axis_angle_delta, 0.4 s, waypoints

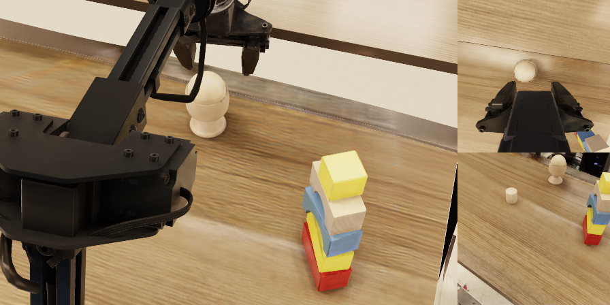R 453 49 129, 24 3 -97, 18 -98 1, 49. Camera -3 -113 589, 59 19 -79, 31 -95 0

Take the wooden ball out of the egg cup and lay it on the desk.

position: 0.9 2.1 -3.1; rotation: 0.49 -0.62 -0.61 1.0; gripper: 5.0
